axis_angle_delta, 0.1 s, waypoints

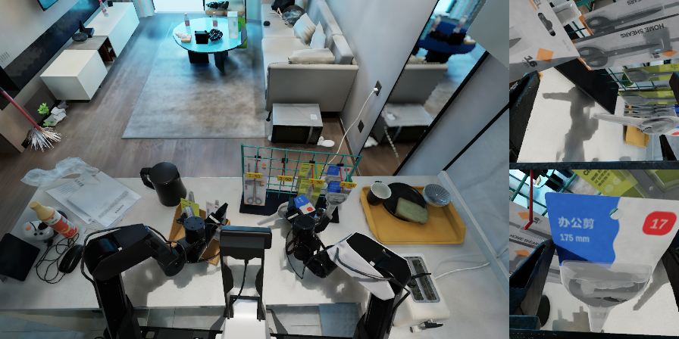R 400 -158 273, 94 -2 -35, -29 -64 -72, 83. L 374 121 256, 89 -26 -38, 20 -52 83, 100. Camera -43 -19 1051, 62 2 -79, 6 -100 1

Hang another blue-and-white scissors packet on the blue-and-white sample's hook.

right position: 0.2 -2.4 0.5; rotation: -0.96 -0.23 0.18 8.4; gripper: 4.3
left position: -0.2 0.6 -1.4; rotation: 0.89 -0.16 -0.42 9.5; gripper: 10.1
